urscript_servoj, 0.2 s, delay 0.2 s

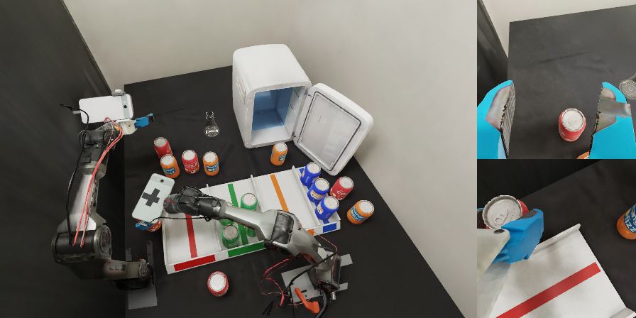R joints 54 126 -119 5 41 133, 188 311 124, 20 68 -71, 96 -29 -1, 68. L joints 78 85 -85 0 39 137, 508 354 301, 82 8 -57, 9 -100 -1, 74. Camera -131 -11 971, 56 -2 -83, -1 -100 2
servoj([0.9354, 2.1922, -2.0714, 0.0883, 0.7100, 2.3126]) # right
rq_move(63) # right
servoj([1.3609, 1.4903, -1.4811, 0.0016, 0.6824, 2.3907]) # left
rq_move(48) # left

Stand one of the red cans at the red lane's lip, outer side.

servoj([0.9344, 2.1549, -2.0714, 0.0862, 0.6807, 2.3168]) # right
rq_move(141) # right
